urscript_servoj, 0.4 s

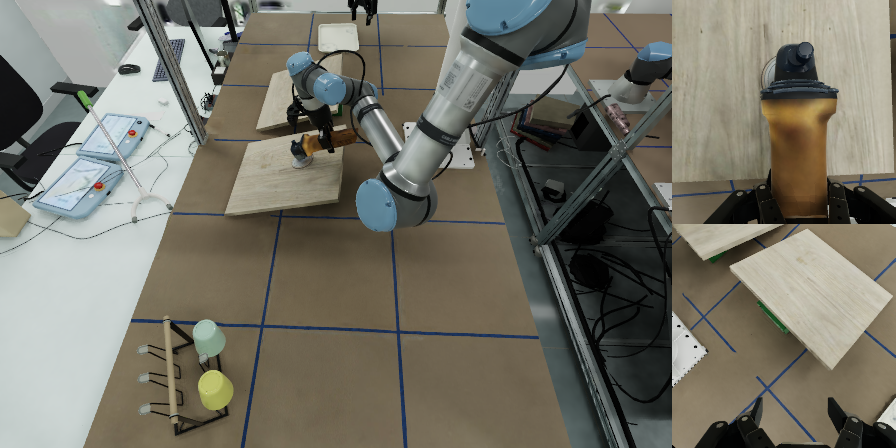R joints 53 -103 142 -87 127 9, 320 -423 294, 5 17 -98, 69 -72 -9, 83. L joints -44 -126 -104 -65 -132 -46, 424 209 176, -28 1 -96, -7 -100 1, 55. Camera 374 1121 1000, 3 -57 -82, -100 -3 -1
servoj([0.9281, -1.7906, 2.4726, -1.5255, 2.2120, 0.1568]) # right
rq_move(14) # right
servoj([-0.7683, -2.1959, -1.8134, -1.1406, -2.2980, -0.8111]) # left
rq_move(97) # left

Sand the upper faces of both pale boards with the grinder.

servoj([-0.7980, -2.1358, -1.8474, -1.1416, -2.3104, -0.7750]) # left
rq_move(212) # left
